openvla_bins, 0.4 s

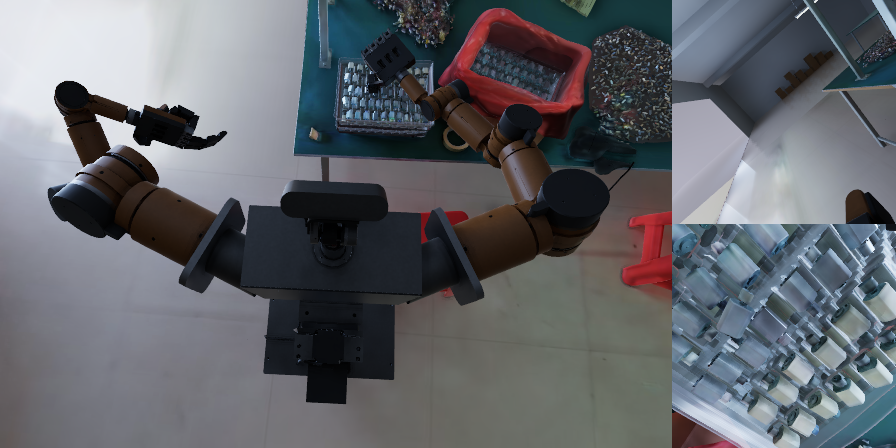R 141 -554 1416, 3 12 99, -3 99 -12, 24, tips -95 -79 144, -95 -113 147, -62 -116 141, -37 -90 42, -19 -109 35. L -504 -369 1266, 0 -81 59, 100 1 1, 151, tips -94 46 167, -183 208 115, -160 232 111, -37 90 43, -18 109 35. Camera 1337, 1 -26 -97

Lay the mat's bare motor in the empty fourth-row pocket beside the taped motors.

128 131 139 128 128 128 38 128 128 128 128 128 128 128 128 128 128 128 128 128 128 128 128 128 128 128 128 128 255 128 128 128 128 128 128 128 128 128 128 128 128 128 128 128
